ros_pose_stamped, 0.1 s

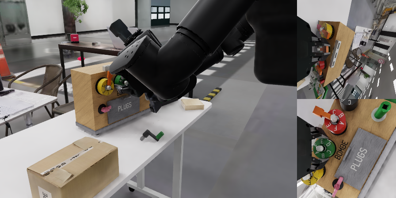R 564 15 217, 100 -8 -1, 7 88 -47, 66. L 533 53 297, 82 -30 -50, -9 -91 40, 22. Camera -128 780 500, 55 -76 -33, -81 -58 0
right_pose: {position: {x: 0.5642, y: 0.0150, z: 0.2166}, orientation: {x: -0.146, y: 0.694, z: -0.198, w: 0.677}}
right_gripper: {position: 0.0661}
left_pose: {position: {x: 0.5330, y: 0.0532, z: 0.2966}, orientation: {x: 0.863, y: 0.056, z: 0.459, w: 0.202}}
left_gripper: {position: 0.0218}

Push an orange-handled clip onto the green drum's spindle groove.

right_pose: {position: {x: 0.5641, y: 0.0150, z: 0.2166}, orientation: {x: -0.146, y: 0.694, z: -0.198, w: 0.677}}
right_gripper: {position: 0.0554}
left_pose: {position: {x: 0.5324, y: 0.0526, z: 0.2947}, orientation: {x: 0.864, y: 0.056, z: 0.459, w: 0.202}}
left_gripper: {position: 0.0108}
